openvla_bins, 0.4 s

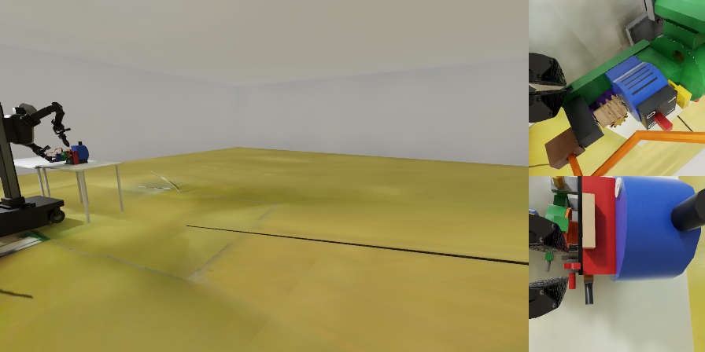R -2602 -396 3297, 16 86 49, 88 10 -46, 28. L -2798 -192 3247, 79 60 -12, 17 -40 -90, 3. Camera 562, 0 -98 -21

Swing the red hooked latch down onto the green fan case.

128 128 128 128 128 128 76 137 129 125 128 118 122 7
